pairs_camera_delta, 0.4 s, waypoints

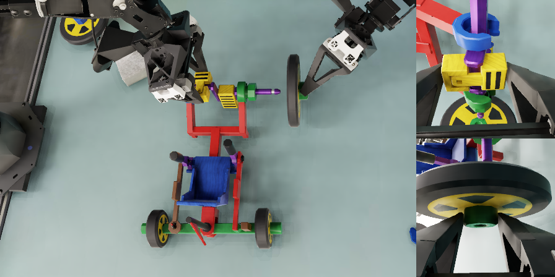R 166 -86 686, -67 69 28, 27 -13 96, 29. L -13 -93 713, 49 48 73, 15 -87 48, 51. Camera 707, -27 -36 -89

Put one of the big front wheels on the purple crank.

R: position x=-9 y=+0 z=+7 rotation rx=+0.5 ry=+0.0 rz=+0.8 grip=-14 | L: rotation rx=-0.1 ry=+0.0 rz=+0.0 grip=-12
